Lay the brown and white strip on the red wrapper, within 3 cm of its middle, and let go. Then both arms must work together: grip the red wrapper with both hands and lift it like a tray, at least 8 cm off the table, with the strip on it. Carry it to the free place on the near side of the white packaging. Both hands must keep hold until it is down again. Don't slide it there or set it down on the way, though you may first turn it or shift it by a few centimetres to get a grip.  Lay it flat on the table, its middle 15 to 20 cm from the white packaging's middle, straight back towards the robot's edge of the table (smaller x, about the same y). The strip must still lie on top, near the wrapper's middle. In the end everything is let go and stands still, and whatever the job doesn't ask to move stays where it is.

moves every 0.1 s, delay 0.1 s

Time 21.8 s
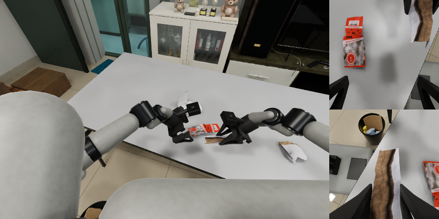C547 R550633336433574492489501599034e615567259 L524633346566575508512501401089e433583277

B518493510
B518493510
B518493510
B518493510
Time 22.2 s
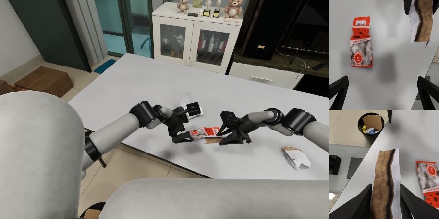C547 R550634335433574492489501599034e615567258 L524634346566575508511501401089e434583277

B518494510
B518494510
B518493509
B518493510
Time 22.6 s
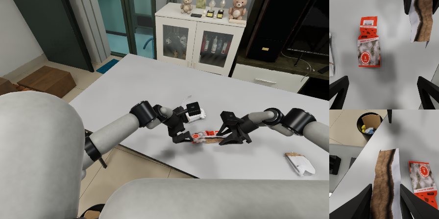C548 R553639334433574493490501600034e617573257 L527639345566575507510501401089e435588277

B518493510
B518493510
B518493510
B518493510
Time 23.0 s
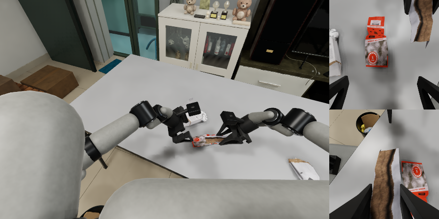C548 R552637335433574492490501599034e616571257 L526637345566575508510501401089e435587277

B518493509
B518493509
B513495506
B509497504
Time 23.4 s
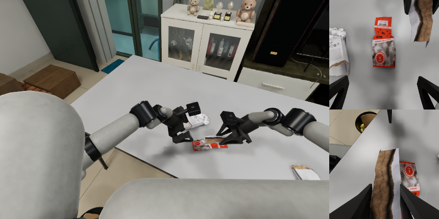C547 R550636334433574492489501599034e615570257 L524636345566575508511501401089e433585276

hold
hold
hold
hold
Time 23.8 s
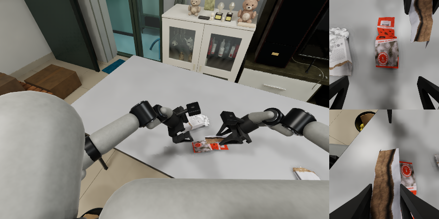C547 R550636334433574492490501599034e614571257 L524636344566575508511501401089e433586276

hold
R500507505 L501507499
R499515509 L501515498
R497524514 L501525496
R492528515501498501490 L502530494
R492528517 L503528495499499499500
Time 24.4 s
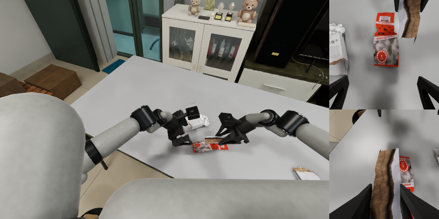C547 R551643338434575493490501600034e611576259 L524642343566575507510501401089e434587275

R492525516 L503521497
R493521514 L502513499
R493517510 L502508500
R493513508 L502507500
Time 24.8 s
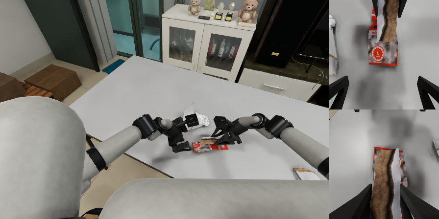C547 R550654343434575493490500600034e603584264 L524650342566575507511499401089e436590273

R494509505 L502507499
R495509503 L501504499
R496508501 L501502500
R496508500
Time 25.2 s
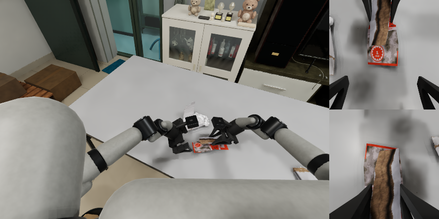C547 R549658346434575494490500600034e600586266 L524651342566575507511499401089e436590273

R496508500
R496507500
R496506500
R496506500
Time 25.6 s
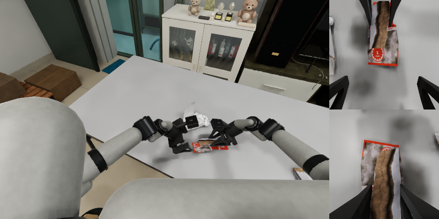C547 R549661346434575493490500600034e598588267 L524651342566574507511499401089e436590273

R497504499
R497502499
R497500499
R497500499
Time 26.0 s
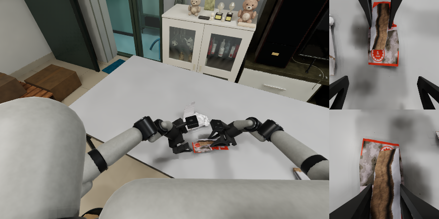C547 R549662346434575493490500599034e597588267 L525652342566574507511500401089e437591273

R497500499
R497500499
R498500499
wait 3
R499500500500499500517
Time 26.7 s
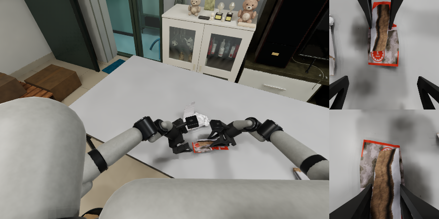C547 R549662346434575493489500599034e597588268 L525652342566574507511500401089e437591273

R500500500500499500517
R500500500500500500513
hold
hold
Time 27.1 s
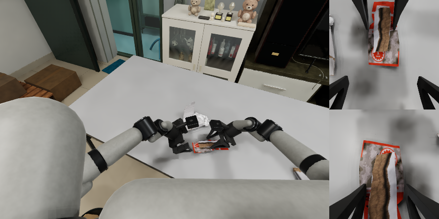C547 R548662346434575492488500599050e597588268 L525652342566574507511500401089e437591273

hold
hold
R503493501500500500514
R507487501500500500513
R519482502500500500518 L505501500
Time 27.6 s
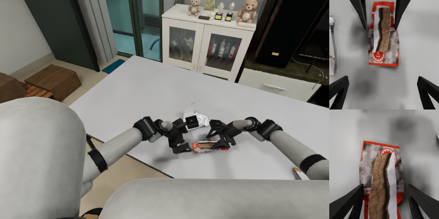C547 R548661346434574492488500599059e597588268 L525652342566574507511500401089e437591273

R530483503500500500512 L510503501
R529486505501501499507 L510503501
R521493505 L513504503500500500493
R516499502 L516506504500500501493
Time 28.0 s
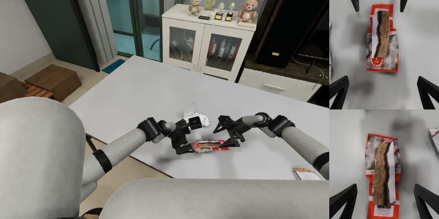C547 R556656347434574492488500599073e601585267 L528653342567574507511500401088e440592274

R516500502 L518505503
R513498504 L515501505
R510497505 L509501505
R507497504 L504501502
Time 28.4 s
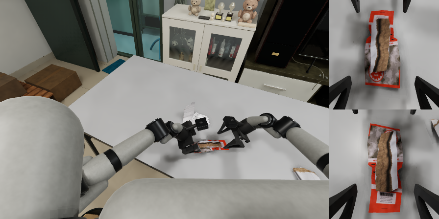C547 R561657346434575492488500599074e601584267 L535655343567574507510500401082e445594276

R504498503 L503501502
R503499503 L504502503
R503500503 L506502502
R502499503 L507501502
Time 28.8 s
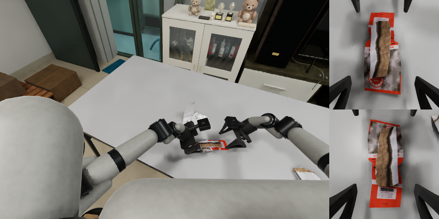C547 R563658346434575492488501599074e601584267 L537656343567574507510500401082e447595276

R502498504 L506502503
R503498504 L503501503
R502498503 L500499502
R502498503 L498499502
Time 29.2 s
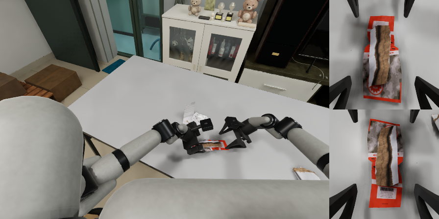C547 R563658346434574492488501599074e601584268 L539657343567574507510499401082e449595277

R501498503 L498499502
R501497503 L498499502
R501498502e501496504 L498500501
R501499502
hold
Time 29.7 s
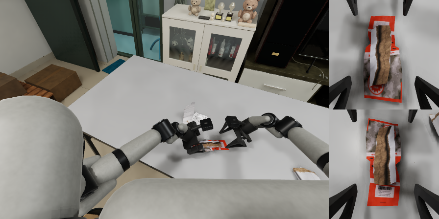C547 R563657347434575492488500599074e601584268 L539657343567574507510500401082e449595277

hold
R500501498
hold
hold
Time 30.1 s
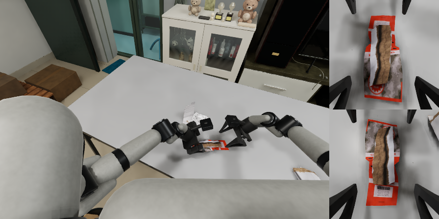C547 R563657348434575492488500599074e601583269 L539657343566574507511500401082e449595277

hold
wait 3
R495503499 L504503501
R491507498 L508507502
R490511498 L510511502501500499500
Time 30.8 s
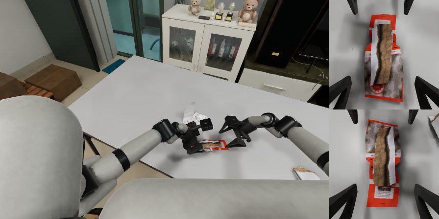C547 R563658347434575492488500599074e601584269 L539658344566575507511500401082e449595277

R492513498 L510511501
R492514497 L508511499
R493510498 L506508499
R495508499 L504505499
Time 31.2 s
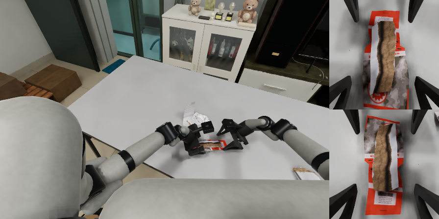C547 R561661347434575492488500599074e599585269 L541663344566575508511500401082e453596278

R497508500 L503504500
R498508500 L502506500
R498504502 L503505500
R498503503 L503503500
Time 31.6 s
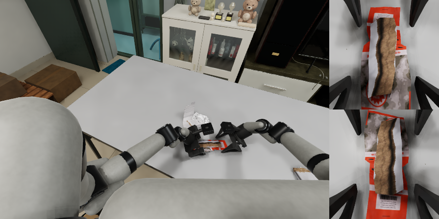C547 R560665346434575491488501599074e598587270 L541665344566575507511500401082e454597278

R498503502 L503502500
R498502503 L502503500
R498502503 L502503499
R499502503500501500471 L502501499500500499474
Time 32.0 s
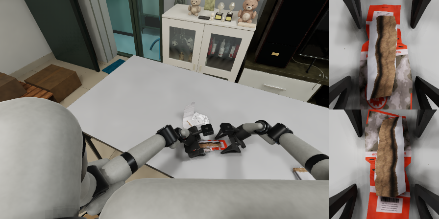C547 R560667345434574491487501599073e597587270 L541667344566575508511501401082e455597278

R499501503500501500471 L502501499500500500474
R500500502500501500484 L502501500500500500486
R500500501500500500495 L502500500500500500494
R500500501500500500495 L502500500500500500494
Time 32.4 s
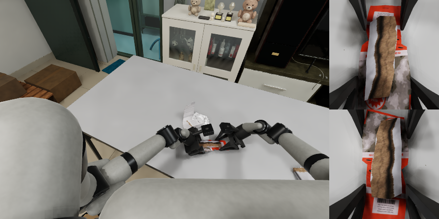C547 R560667346434574492488500599050e596587271 L542667344566575508511501401063e455597278

R500500501500500500495 L502500500500500499494
R500500501500500500505 L502500500500500499504
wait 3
R500498500 L500498499
R500495500 L500496499
R500484500 L500485499
R499474500 L501473499
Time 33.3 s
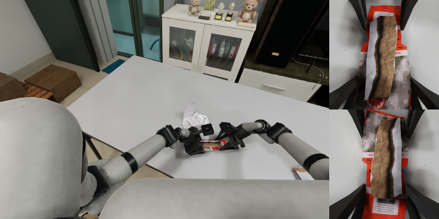C547 R560666346434574492488500599050e596587271 L542667345566575508511501401062e455597278

R500463499 L501463498
R500457498 L501458497
R500456497 L501456496
R500457497 L500458496
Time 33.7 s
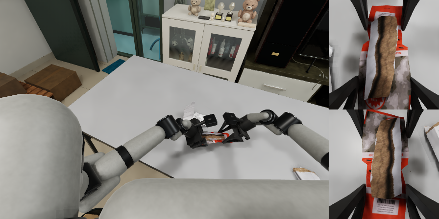C547 R560651347434575493489499599050e604581267 L542651346566575510512502401062e450594279

R500468497 L500468496
R500477498 L501477498
R500489498 L501489497
R499495498 L500495497
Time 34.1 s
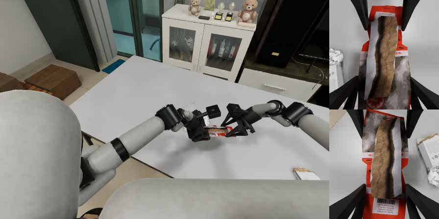C547 R560640347433574493489499599050e609575265 L542640345566575510512502401062e447592281

R499497498 L500498497
R499497498 L500498497
R499497498 L501498497
R499498499 L501498497
R499498499 L500499497
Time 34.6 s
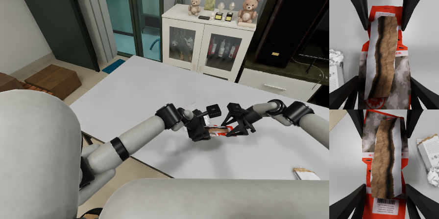C547 R560639347433574493489500599050e609574265 L542639345566575509512502401062e447591281

R499499499 L500499497
L501499498
L501500498
L501500498
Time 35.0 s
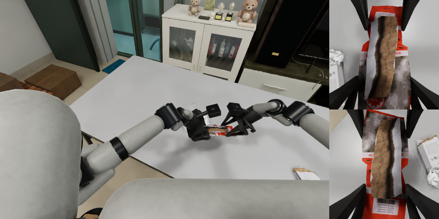C547 R560639347433574493489500599050e610574265 L542639345566575509512502401062e447591281

L501500498
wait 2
R495500499500501500500 L496500499
R490500499 L491500498500501500500
R480499498500502500500 L480501499500502501500
R473500498500504500500 L473501500501503501500
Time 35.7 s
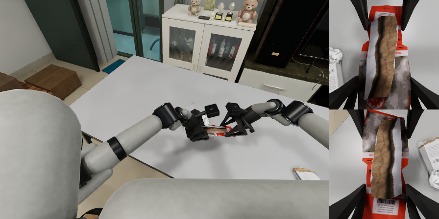C547 R557639346433574492489501599050e610574264 L539639344566575507511500401062e444590280

R466500497501505501500 L466501500501504501500
R463500497501505501500 L463501500501504500500
R471501498501504500500 L469501500501503500500
R471501498501504500500 L469501500501503501500
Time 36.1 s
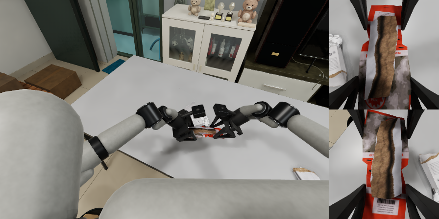C547 R547639344433574495494502600050e609576264 L529639344567575503505500400062e437587278

R467502497501505500500 L465501500501504501500
R468502498501505500500 L466502500501504501500
R469507498501505500500 L467507500501503501500
R467511498501505500500 L466511500501504500500
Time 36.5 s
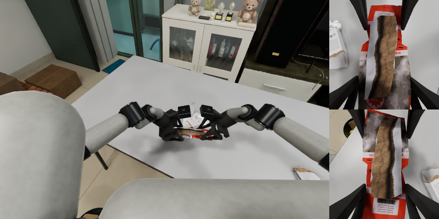C547 R533639343433575499500501600050e606579264 L515639343566575499499500400062e428582275

R478509499501504500500 L476509499
R485516499 L484515499
R485523500501503500500 L484523502501501501500
R487534501 L487534501
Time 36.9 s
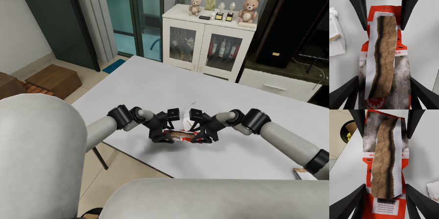C547 R524643342433575502504501600050e602584265 L506643343567574497495500400062e425581272

R494537501 L493536500
R499527502 L498526501
R500521503 L499521503
R500520504 L499519504
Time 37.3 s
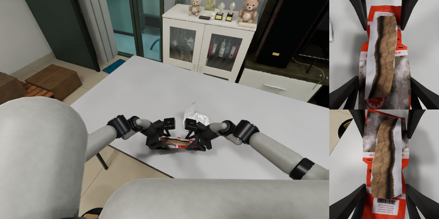C547 R522655341433574502505502600050e597590264 L504655342566575495493499400062e428584271

R500520504 L500519503
R500515503 L499514502
R501512504 L500512503
R501511504 L500510504
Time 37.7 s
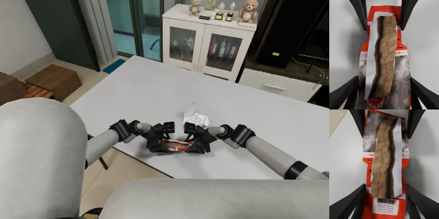C547 R522661341433574502505502600050e594592265 L504661342566575495493499400062e431587272

R501511504 L500510503
R500510504 L499509503
R500508504 L499507503
R501507504 L500507503
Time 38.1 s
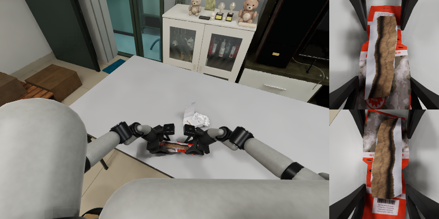C547 R521664341433574502505502600050e593593265 L504664342566575495493499400062e432588272

R501508503 L500507503
R501507503 L500506503
R500505503 L499505503
R500503504 L500503503
